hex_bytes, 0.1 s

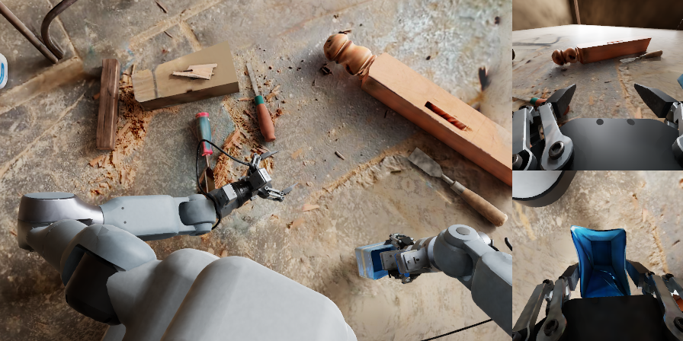R 340 1233 6, -19 98 -4, -20 0 98, 74. L 88 1281 257, 80 34 49, 52 0 -85, 101. Camera 1431, 0 98 19, 100 0 0

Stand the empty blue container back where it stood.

7CC74F7F27FB7F5831967800800800800800800006
